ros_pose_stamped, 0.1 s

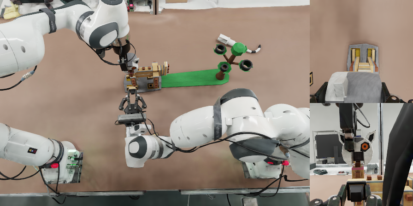R 275 132 194, 100 7 4, 7 -100 -1, 30. L 404 160 264, 1 0 -100, 99 10 1, 76. Camera -94 18 1032, 35 1 -94, -1 -100 -1
right_pose: {position: {x: 0.2747, y: 0.1321, z: 0.1941}, orientation: {x: -0.692, y: -0.021, z: -0.721, w: 0.026}}
right_gripper: {position: 0.0302}
left_pose: {position: {x: 0.4038, y: 0.1596, z: 0.2639}, orientation: {x: 0.670, y: 0.742, z: 0.005, w: 0.002}}
left_gripper: {position: 0.0755}

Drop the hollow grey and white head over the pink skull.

right_pose: {position: {x: 0.2746, y: 0.1322, z: 0.1943}, orientation: {x: -0.692, y: -0.021, z: -0.721, w: 0.026}}
right_gripper: {position: 0.0003}
left_pose: {position: {x: 0.4026, y: 0.1600, z: 0.2615}, orientation: {x: 0.670, y: 0.742, z: 0.006, w: 0.002}}
left_gripper: {position: 0.0351}
